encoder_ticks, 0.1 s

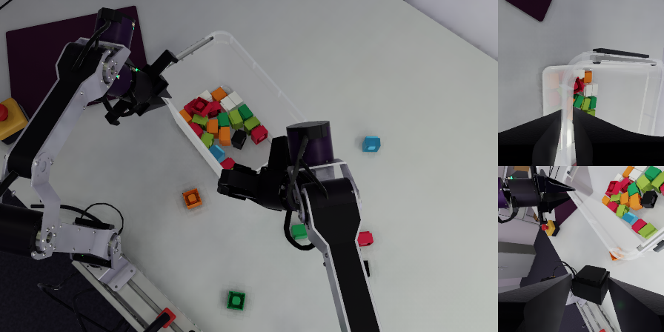R joints 51 118 114 -55 -36 26, 231 159 236, -20 69 -70, 49 -55 -68, 38. L joints 30 80 63 -52 18 -53, 293 392 164, 44 -10 -89, 87 -17 45, 10. Camera 61 -23 970, 27 24 -93, 66 -75 0
2632,3390,3342,1420,1642,2345,38,2388,2958,2764,1452,2250,1450,10

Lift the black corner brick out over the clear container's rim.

2632,3390,3342,1420,1642,2345,0,2347,2886,2709,1480,2191,1310,0
